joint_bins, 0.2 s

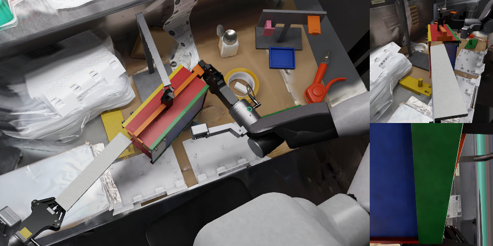R joints 51 61 -102 -120 4 51 -52, 468 -168 180, 99 12 -2, 3 -8 100, 21. L joints -76 98 106 -98 -59 -16 -58, 335 302 163, 31 -81 -50, -94 -35 0, 4. Camera 135 75 1077, 24 -13 -96, -49 -87 0

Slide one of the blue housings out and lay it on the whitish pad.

128 128 128 128 128 128 128 0 129 128 131 131 118 132 126 0
